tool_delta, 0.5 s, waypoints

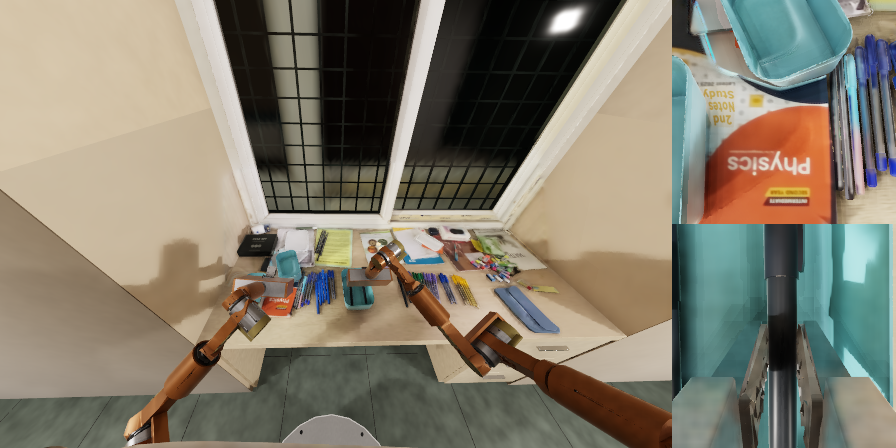R 126 697 455, -2 94 34, 100 0 4, 9. L -206 590 398, 2 74 67, 100 3 -6, 84. Base. Camera 737, 1 63 78, 100 -1 0

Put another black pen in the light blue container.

R493501516500500501515 L500500500500500500500 B500500500
